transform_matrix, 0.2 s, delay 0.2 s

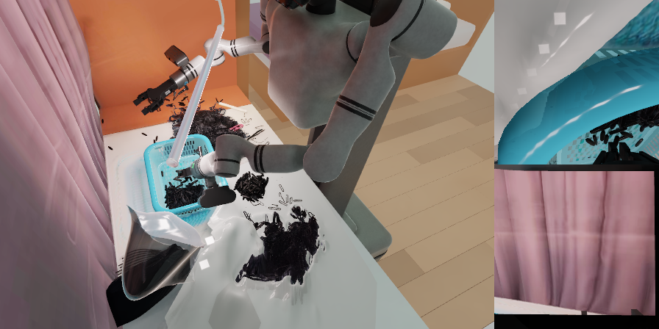R 417 -338 132, 92 23 -30, 24 -97 0, 62. L 353 -68 29, 21 -66 -72, 97 5 24, 8. Camera 432 568 707, -29 -63 -72, -91 41 1
right matrix: 0.295 0.244 0.924 0.417 0.075 -0.970 0.233 -0.338 0.953 0.000 -0.304 0.132; gripper: 0.062
left matrix: 0.125 0.969 0.213 0.353 0.753 0.047 -0.656 -0.068 -0.646 0.242 -0.724 0.029; gripper: 0.008

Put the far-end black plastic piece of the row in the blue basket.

left matrix: 0.127 0.968 0.216 0.354 0.749 0.049 -0.660 -0.070 -0.650 0.245 -0.719 0.029; gripper: 0.020
